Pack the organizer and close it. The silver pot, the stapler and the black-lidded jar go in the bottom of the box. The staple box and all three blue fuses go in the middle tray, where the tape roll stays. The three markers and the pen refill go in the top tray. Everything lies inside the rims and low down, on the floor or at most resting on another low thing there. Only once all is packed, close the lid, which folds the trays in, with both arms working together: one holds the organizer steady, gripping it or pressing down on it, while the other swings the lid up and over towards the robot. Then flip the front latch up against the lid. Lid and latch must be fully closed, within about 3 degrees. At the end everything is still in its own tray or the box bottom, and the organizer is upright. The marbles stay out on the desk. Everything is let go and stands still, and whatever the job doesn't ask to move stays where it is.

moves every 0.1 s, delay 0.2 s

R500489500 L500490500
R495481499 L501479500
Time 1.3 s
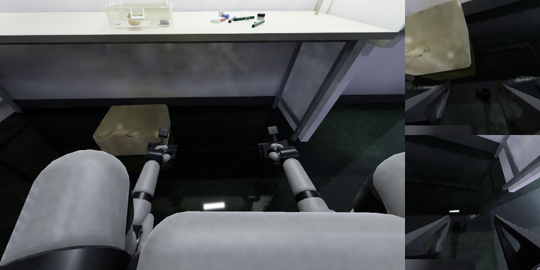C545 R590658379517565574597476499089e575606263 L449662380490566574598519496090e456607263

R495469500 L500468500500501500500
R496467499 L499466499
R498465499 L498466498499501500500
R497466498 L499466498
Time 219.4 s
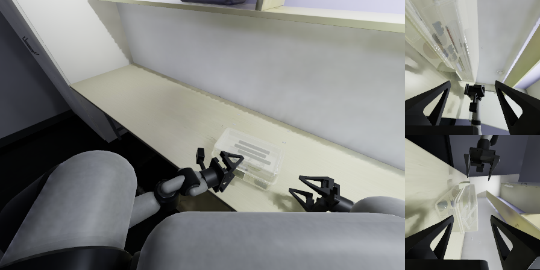C546 R576619310416500555503400504075e584604221 L531612322584522549520402510090e421580254

L491499498
L494498495
L495497495e494483505
L495498496e494481507
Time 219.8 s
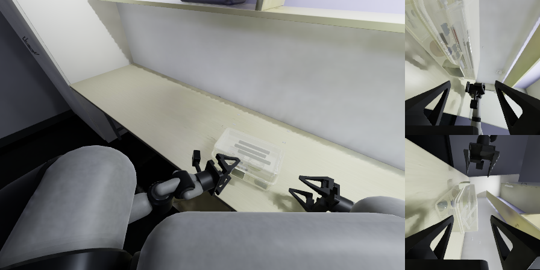C546 R576619310416500555503400504075e584604221 L527612320584523549520403510090e417572255

L496499498
L497501501
hold
hold
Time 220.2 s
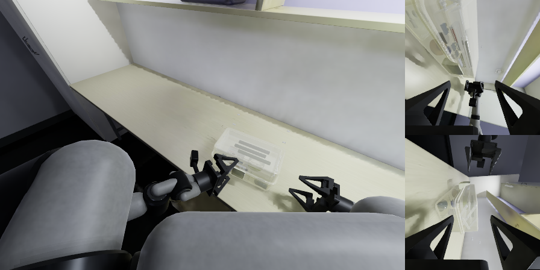C546 R576619310416500555503400504075e584604221 L526610319585522549520402510090e415567257

hold
hold
hold
hold
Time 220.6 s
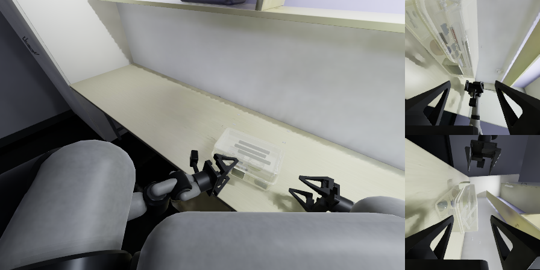C546 R576619310416500555503400504075e584604221 L526610319585522549520402510090e415567257

hold
hold
hold
hold
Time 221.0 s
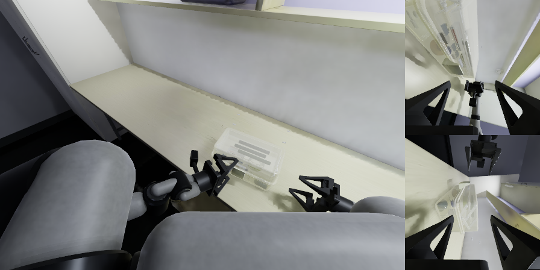C546 R576619310416500555503400504075e584604221 L526610319585522549520402510090e415567257

hold
hold
hold
hold
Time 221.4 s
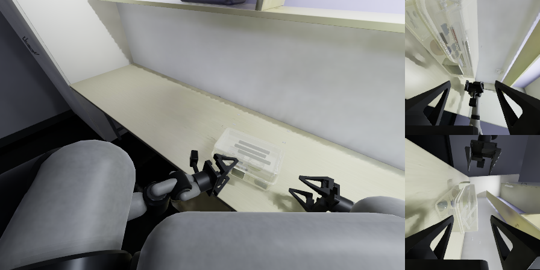C546 R576619310416500555503400504075e584604221 L526610319585522549520402510090e415567257

done
